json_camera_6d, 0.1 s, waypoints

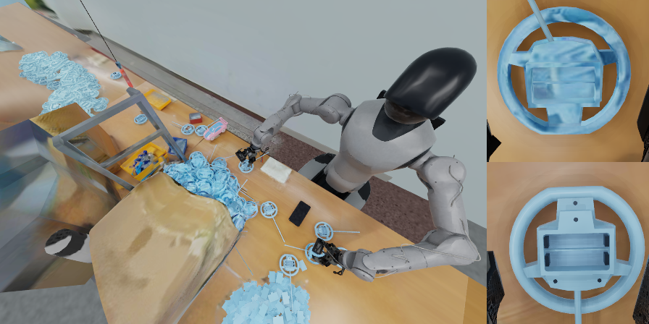R 12 1 1228, -42 68 61, -54 -72 43, 75. L 390 465 952, -41 20 89, 55 -72 42, 79. Camera 1143, 0 -51 -86
{"right": {"position": [0.012, 0.001, 1.228], "rotation": [-0.730, 0.150, -0.666, -0.542, -0.722, 0.431], "gripper": 0.075}, "left": {"position": [0.390, 0.465, 0.952], "rotation": [-0.729, -0.658, -0.187, 0.546, -0.724, 0.421], "gripper": 0.079}}

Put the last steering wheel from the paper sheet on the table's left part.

{"right": {"position": [0.013, 0.000, 1.228], "rotation": [-0.733, 0.147, -0.664, -0.537, -0.723, 0.434], "gripper": 0.076}, "left": {"position": [0.400, 0.456, 0.928], "rotation": [-0.721, -0.668, -0.185, 0.556, -0.717, 0.421], "gripper": 0.080}}
